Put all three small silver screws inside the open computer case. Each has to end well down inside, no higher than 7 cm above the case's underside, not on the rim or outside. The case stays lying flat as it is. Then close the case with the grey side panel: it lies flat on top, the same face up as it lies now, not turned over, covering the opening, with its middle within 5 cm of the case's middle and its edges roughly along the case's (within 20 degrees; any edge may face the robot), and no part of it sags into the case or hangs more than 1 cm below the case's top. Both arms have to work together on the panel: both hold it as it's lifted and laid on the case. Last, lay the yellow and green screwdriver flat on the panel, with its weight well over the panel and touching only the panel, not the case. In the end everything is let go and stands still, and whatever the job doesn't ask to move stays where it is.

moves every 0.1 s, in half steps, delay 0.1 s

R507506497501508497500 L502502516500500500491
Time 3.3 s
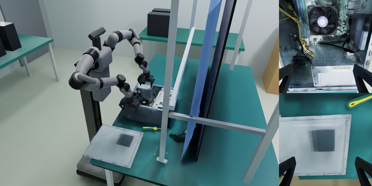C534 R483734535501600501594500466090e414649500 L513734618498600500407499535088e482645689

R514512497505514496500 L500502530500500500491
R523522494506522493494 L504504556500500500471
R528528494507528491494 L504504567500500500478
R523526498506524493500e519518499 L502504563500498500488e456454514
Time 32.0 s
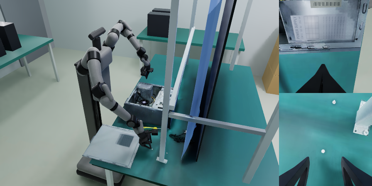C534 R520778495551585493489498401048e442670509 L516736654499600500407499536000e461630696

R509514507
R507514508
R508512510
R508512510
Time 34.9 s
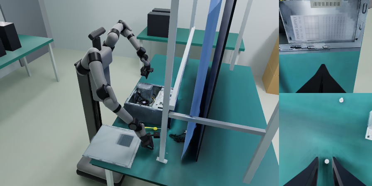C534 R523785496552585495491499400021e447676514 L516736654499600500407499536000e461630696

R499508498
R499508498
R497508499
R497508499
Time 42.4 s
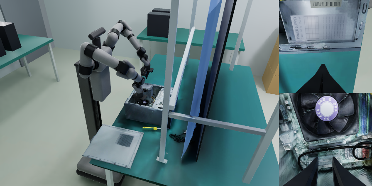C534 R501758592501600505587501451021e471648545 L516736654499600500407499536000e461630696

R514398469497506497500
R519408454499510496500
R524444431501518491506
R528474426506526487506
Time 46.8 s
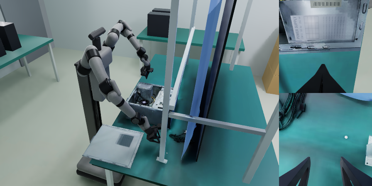C534 R535770501565575493489500401045e451667516 L516736654499600500407499536000e461630696

R504496500
hold
hold
Re481514484
Re462532467
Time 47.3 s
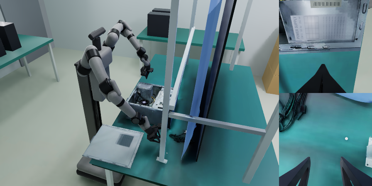C534 R539767502568573494491501400045e448669514 L516736654499600500407499536000e461630696

R487508494e450546463
R472524487496502506500e445556467
R474518488496502506500e441562473
R482510492e440566477
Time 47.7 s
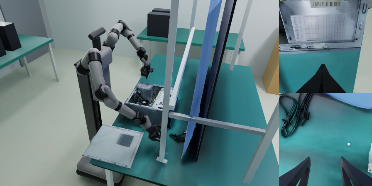C534 R539769504567574495490503401045e442677510 L516736654499600500407499536000e461630696

R484508485493500503500e439572484
R482506475493502503500e434580490
R491494471492502501500e433592497
R501486474493502498500e431604509
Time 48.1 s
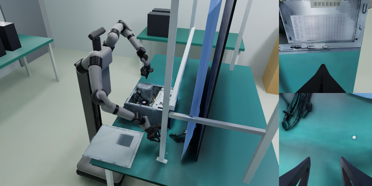C534 R536772505566575496490503401045e437683509 L516736654499600500407499536000e461630696

R502482471492502496500e429618520
R495488463491502499500e425630532
R490488455489504500500e425638545
R488484451489504500500e426646560
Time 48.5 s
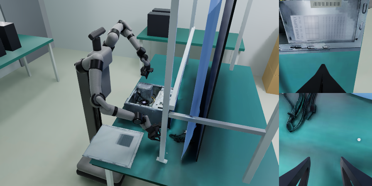C534 R538772508566575499492505400045e434691510 L516736654499600500407499536000e461630696

R484484440487508499500e430652575
R477486426485510499500e431654590
R470488415484514502500e437656605
R462490403482516504500e442656620
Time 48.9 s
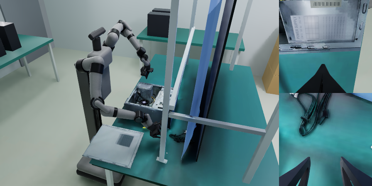C534 R542770514568573504498507400045e432700515 L516736654499600500407499536000e461630696

R453494392482520504500e450652634
R445498380481524507500e456646646
R434504369482528509500e462634651
R424510360483532511500e463614631
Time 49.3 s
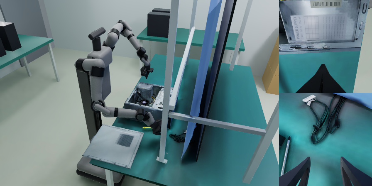C534 R547768520570570509506507400045e432710523 L516736654499600500407499536000e461630696

R414516350484536514500e462594610
R407522349483538517500e463574589
R404526352485538516500
R409526365485536516500
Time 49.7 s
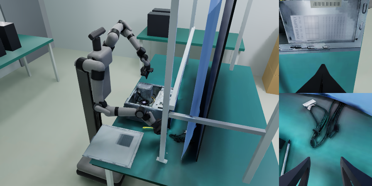C534 R546768516570571506502507400045e431718533 L516736654499600500407499536000e461630696

R420520378484530514500e470528528
R432510380481526511500e475524524
R434508386485526510500
R426514382485526512500
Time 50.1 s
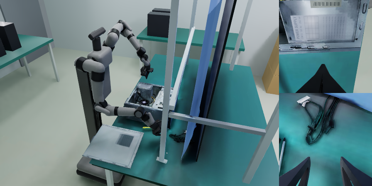C534 R545768515570572505500506400045e430721536 L516736654499600500407499536000e461630696

R424516381483526513500
R442508402486522507500
R466500432491516503500
R480496452494510502500
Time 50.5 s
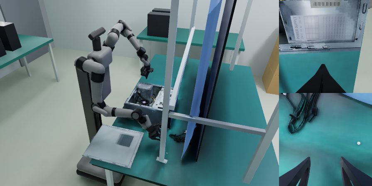C534 R538770505567574496492501400045e428722537 L516736654499600500407499536000e461630696

R488496468496506501500
R494496485
R497498491
R497498493
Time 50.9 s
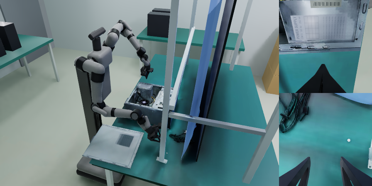C534 R537769502566574493490499401045e427722536 L516736654499600500407499536000e461630696

R499500496
hold
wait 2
R502504495499506498500
R505510490499512498500
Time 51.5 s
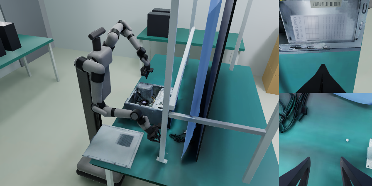C534 R537770501566574492488500401045e429722539 L516736654499600500407499536000e461630696

R511518483498524494500
R518522479497532491500
R519526478497536491500
R520526480497536491500
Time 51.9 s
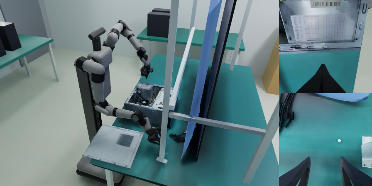C534 R539774496566572478470499405045e433723544 L516736654499600500407499536000e461630696

R522522479497536491500
R522518479497534491500
R520504486497520493500
R519502489498514494500
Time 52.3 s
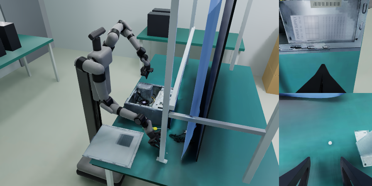C534 R542779493563568463450500413045e441722551 L516736654499600500407499536000e461630696

R515504484496516495500
R514508486497516497500
R514506493499510496500
R514500491497506497500e526488512
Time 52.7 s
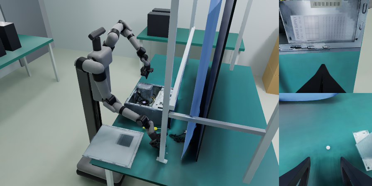C534 R543782490561567458443499418045e446720553 L516736654499600500407499536000e461630696

R511498489e523488511
R515500501
R516502503500502496500
R513500495
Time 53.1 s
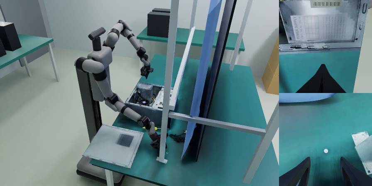C534 R544783489561566456442499418045e449718553 L516736654499600500407499536000e461630696

R509500495
R507494497
R505492496e509496507
R504494499e507496508
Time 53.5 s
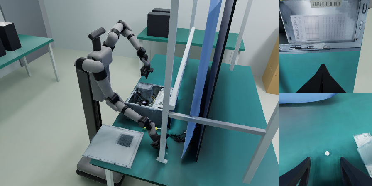C534 R544784488560567456441499419045e451717553 L516736654499600500407499536000e461630696

R507496502
R507494502
R504496499
hold
